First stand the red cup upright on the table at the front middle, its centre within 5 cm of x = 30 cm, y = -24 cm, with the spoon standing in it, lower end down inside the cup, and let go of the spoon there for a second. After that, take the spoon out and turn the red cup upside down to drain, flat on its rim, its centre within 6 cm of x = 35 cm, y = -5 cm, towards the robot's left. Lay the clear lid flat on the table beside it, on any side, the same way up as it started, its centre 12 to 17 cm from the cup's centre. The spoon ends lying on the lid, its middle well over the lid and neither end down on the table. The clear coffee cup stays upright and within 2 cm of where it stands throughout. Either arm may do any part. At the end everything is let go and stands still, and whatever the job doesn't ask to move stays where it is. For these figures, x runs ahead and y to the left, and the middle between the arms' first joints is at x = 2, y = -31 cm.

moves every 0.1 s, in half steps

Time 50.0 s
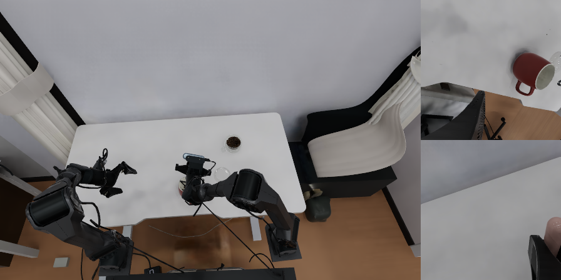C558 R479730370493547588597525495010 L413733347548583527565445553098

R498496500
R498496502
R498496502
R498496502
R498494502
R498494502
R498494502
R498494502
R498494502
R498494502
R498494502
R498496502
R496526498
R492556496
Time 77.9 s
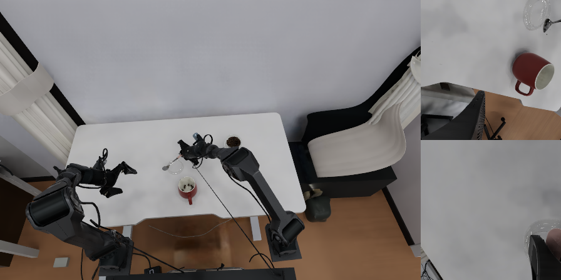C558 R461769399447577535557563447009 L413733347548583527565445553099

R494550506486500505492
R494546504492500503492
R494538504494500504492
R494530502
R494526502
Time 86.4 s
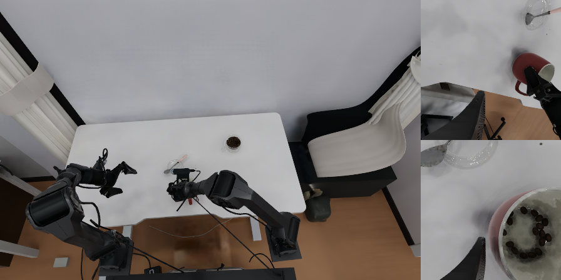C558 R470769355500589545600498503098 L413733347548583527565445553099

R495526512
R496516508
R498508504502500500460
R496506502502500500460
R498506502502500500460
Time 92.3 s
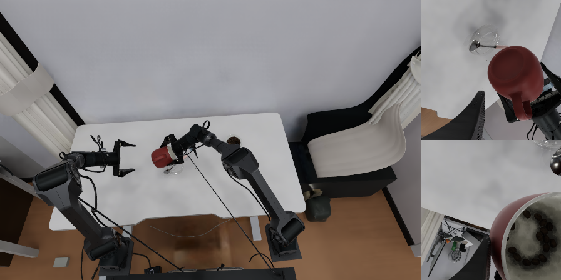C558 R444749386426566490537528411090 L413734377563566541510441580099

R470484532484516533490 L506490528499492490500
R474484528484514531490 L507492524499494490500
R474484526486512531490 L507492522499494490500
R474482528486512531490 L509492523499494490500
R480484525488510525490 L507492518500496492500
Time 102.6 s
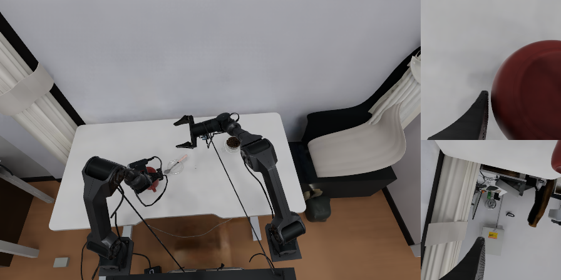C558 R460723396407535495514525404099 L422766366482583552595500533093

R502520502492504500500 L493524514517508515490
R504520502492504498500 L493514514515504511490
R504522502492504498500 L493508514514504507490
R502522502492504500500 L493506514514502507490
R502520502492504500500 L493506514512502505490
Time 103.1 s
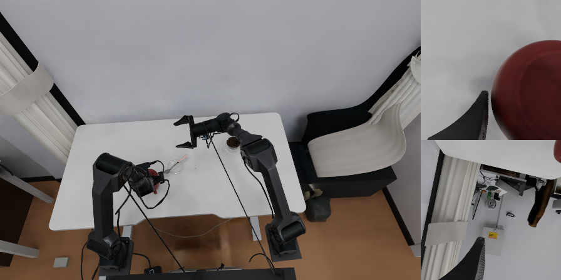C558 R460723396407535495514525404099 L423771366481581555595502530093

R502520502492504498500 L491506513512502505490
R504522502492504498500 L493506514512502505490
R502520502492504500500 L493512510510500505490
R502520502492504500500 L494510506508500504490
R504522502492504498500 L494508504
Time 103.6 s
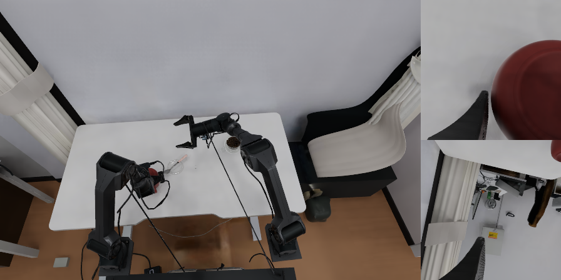C558 R460723396407535495514525404099 L422772368480579559595501531093

R504522502492504498500 L496508500
R502520502492504500500 L496508500
R502520502492504500500 L496508500
R504522502492504498500 L496508500
R502520502492504498500 L496508498
R502520502492504500500 L496508500
R502520502492504500500 L496506498
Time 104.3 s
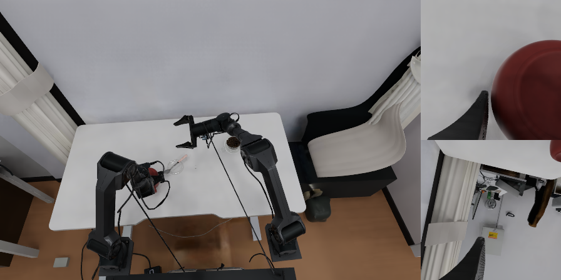C558 R460723396407535495514525404099 L422772368480578559595501530093

R502522502492504498500 L498506496
R504520502492504498500 L498508496
R504522502492504500500 L498508496
R502522502492504500500 L498506496
R502520502492504498500 L498506496500502502514
R502520502492504500500 L498506496500502502507
R502520502492504500500 L498506496500502502506
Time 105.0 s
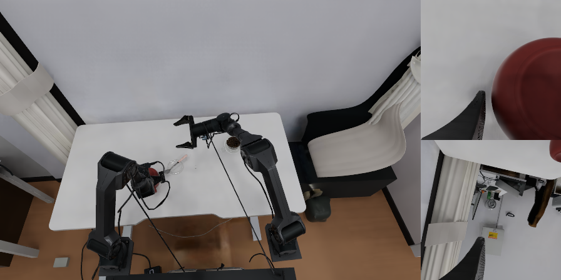C558 R460724396407535495514525404099 L422773368480578559595502530098

R502520502492504500500 L498504498
R502520502492504498500
R502520502492504498500
R502520502492504500500
R502520502494504500500
R504520502494504500500 L501482488
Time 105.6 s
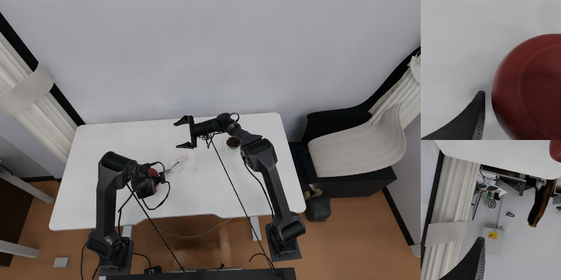C558 R460724396407535495514525404099 L422773368480578559596502529098

R502520502492504500500 L505464476
R502518504494504500500 L508444468
R502518504494504500500 L506434460502498502500
R502518504494504500500 L502426460500498504500
R502518504494504500500 L500424462500496506500
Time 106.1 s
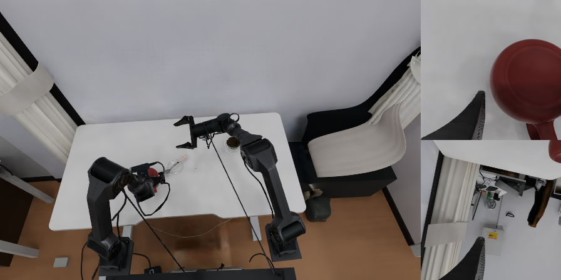C558 R460724396407536495514525404099 L424761363479576561596502530098

R502516504494504500500 L500424464498496504500
R502516504494504500500 L502424464
R502516504494502498500 L506434460494500498500
R502516504494502498500 L511442457492504496500
R502516504494502498500 L510466467492504496500
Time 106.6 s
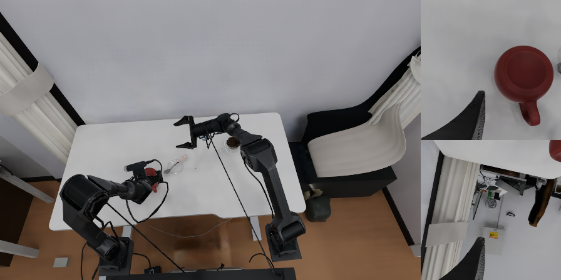C558 R460724396407535495514524404099 L425746357478576561595503531098

R502516504 L507486478494502498500
R502516502 L505498488
R502516502 L504500492
R502516502 L502500494
R502516502 L502498496
R502516502 L502498496
R502516502 L502498494
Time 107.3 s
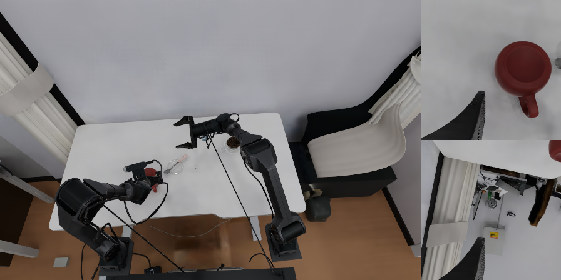C558 R460724396407535495514523404099 L425745355479577560595503530098

R502514502 L502498496
R502510502 L502500496
R502504504 L502500494
L502500496
L502500494
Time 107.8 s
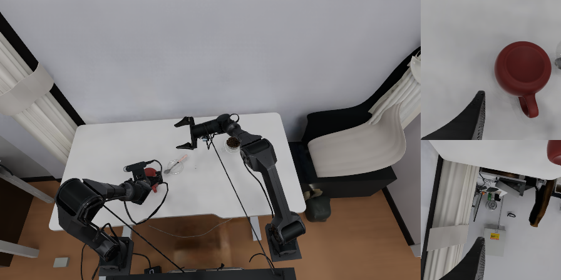C558 R460726396407536495514522403099 L425745355479577560595503530098

L502500494
L502500494
L502500496
L502500496
L502500496
L502500496
L502500496
L502500496
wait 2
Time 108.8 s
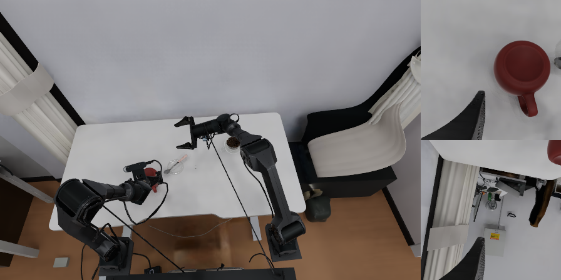C558 R460726396407536495514522403099 L426745355479578560595502530098

hold
hold
hold
hold
hold
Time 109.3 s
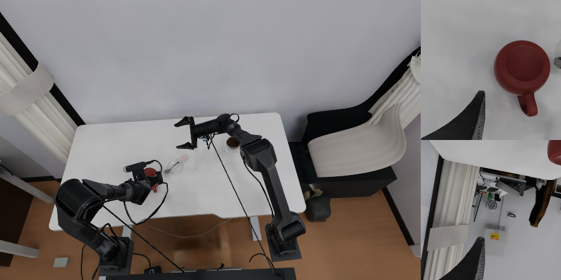C558 R460726396407536495514522403099 L426745355479578560595502530098

done
